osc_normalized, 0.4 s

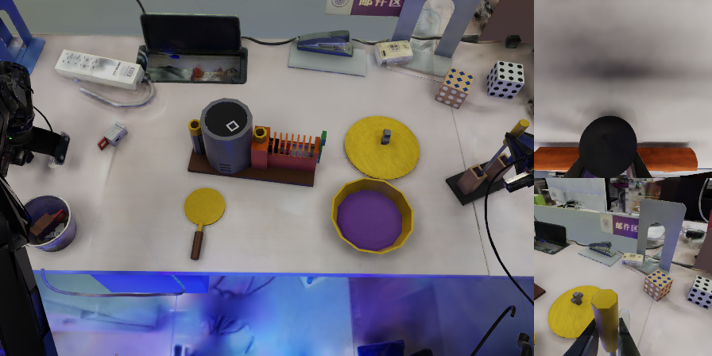R 402 -417 208, 89 39 -22, 40 -92 0, 15. L 490 522 14, 1 46 -89, -100 3 0, 25. Camera -11 8 840, 47 -2 -88, -2 -100 1

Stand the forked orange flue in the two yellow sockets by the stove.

[-0.003, 0.000, -0.154, 0.000, 0.000, 0.000, 1.00, 0.000, 0.000, 0.000, 0.000, 0.000, 0.000, 1.00]
